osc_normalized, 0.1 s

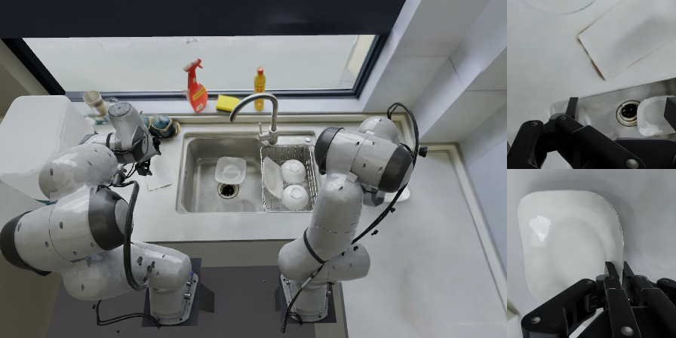R 366 -582 248, 4 -56 -83, -6 82 -56, 10. L 410 334 390, 0 0 -100, 97 -25 0, 89. Camera -147 -45 1421, 46 -1 -89, -2 -100 1

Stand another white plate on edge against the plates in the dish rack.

[0.000, -0.006, 0.051, 0.003, 0.004, 0.000, 1.00, 0.000, 0.000, 0.000, 0.000, 0.000, 0.000, -0.99]
